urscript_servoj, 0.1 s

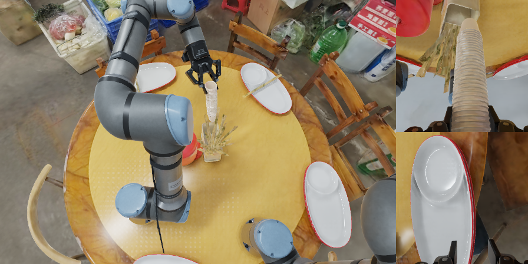R joints -140 -107 -99 -91 103 -67, 235 -642 138, -10 48 -87, 20 -85 -49, 40. L joints -81 -111 -70 -142 65 -20, 441 69 339, -66 -52 -54, 63 -77 -4, 43. Camera -51 -5 1074, 39 10 -92, 24 -97 0
servoj([-2.4422, -1.8656, -1.7193, -1.5898, 1.7997, -1.1626]) # right
rq_move(138) # right
servoj([-1.4220, -1.9448, -1.2225, -2.4862, 1.1428, -0.3435]) # left
rq_move(131) # left

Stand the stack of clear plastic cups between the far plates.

rq_move(140) # right
servoj([-1.4009, -1.9402, -1.2071, -2.4975, 1.1155, -0.3648]) # left
rq_move(249) # left
